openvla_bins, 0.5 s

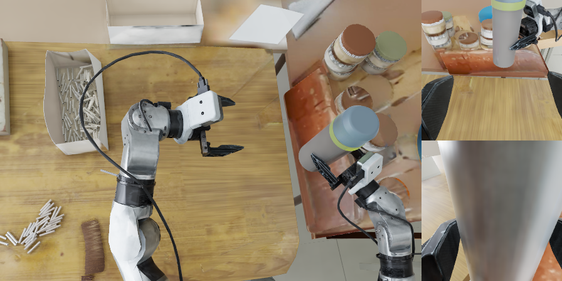R 253 15 847, -63 -74 26, 77 -55 32, 70. L 42 -27 713, 90 1 44, 14 94 -30, 81. Camera 876, 14 -32 -94

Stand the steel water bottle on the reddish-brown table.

141 137 154 126 133 145 91 128 128 128 128 128 128 255
